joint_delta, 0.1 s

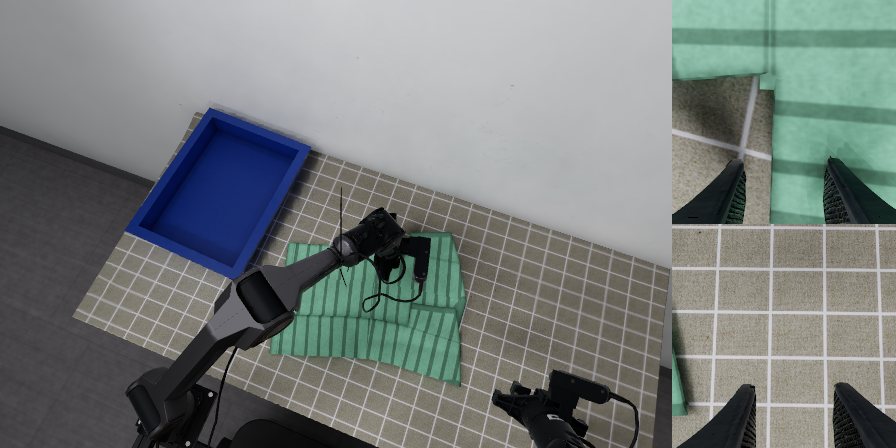R joints -7 61 -30 5 36 -9, 241 -304 127, 48 2 -88, 1 -100 -1, 31. L joints -33 139 -117 -1 58 46, 449 -1 18, 21 -12 -97, -96 -19 -18, 32. Camera 98 3 953, 37 13 -92, 34 -94 0

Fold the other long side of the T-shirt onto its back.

R500500500500500500501 L504512499491496503501
